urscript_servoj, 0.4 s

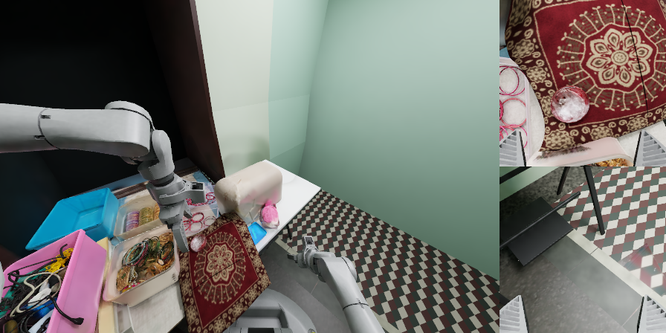R joints -67 0 0 -101 -1 -55 0, 429 -236 -200, 48 -2 -88, 0 -100 2, 119. L joints -77 74 128 -145 -55 78 -38, 336 260 183, 1 0 -100, -97 -25 -1, 118. Base. Camera 49 26 650, 83 2 -55, 1 -100 -2
servoj([-1.1694, -0.0015, -0.0017, -1.7670, -0.0144, -0.9663, -0.0069]) # right
rq_move(2) # right
servoj([-1.3422, 1.2853, 2.2301, -2.5333, -0.9540, 1.3668, -0.6654]) # left
rq_move(3) # left
set_base([0.000, 0.000, 0.0000])

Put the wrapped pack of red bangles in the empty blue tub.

servoj([-1.2371, 1.3059, 2.2831, -2.4068, -1.1224, 1.2315, -0.3821]) # left
rq_move(2) # left
